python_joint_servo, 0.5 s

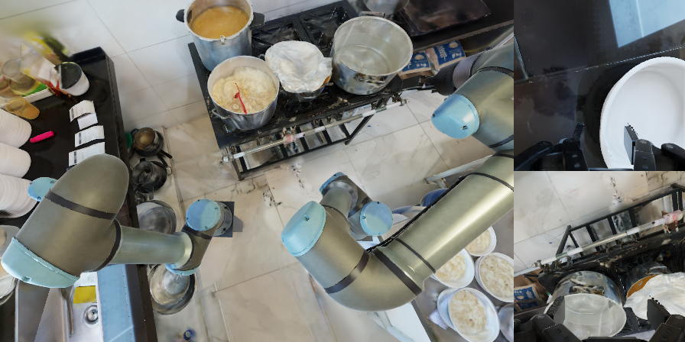R joints 44 -127 110 -95 -70 -40, 373 -372 435, 49 -1 -87, 3 100 0, 88. L joints 158 -75 123 -154 -83 64, 47 865 61, -3 29 -96, -9 95 29, 46. Camera -69 90 986, 29 3 -96, 3 -100 -3
right.servo_j([0.763, -2.215, 1.916, -1.661, -1.229, -0.698])
right.gripper.move(0.088)
left.servo_j([2.754, -1.303, 2.150, -2.686, -1.447, 1.115])
left.gripper.move(0.046)

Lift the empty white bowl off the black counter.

left.servo_j([2.760, -1.221, 2.147, -2.763, -1.443, 1.122])
left.gripper.move(0.024)
